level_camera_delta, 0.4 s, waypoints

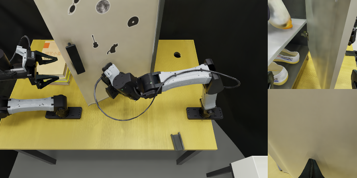R -129 675 440, -75 36 55, 59 0 81, 0. L -315 589 441, 94 19 27, 27 0 -96, 94. Camera 998, 0 86 51, 100 0 0

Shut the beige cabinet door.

R480500570501532500500 L494495495500502498501
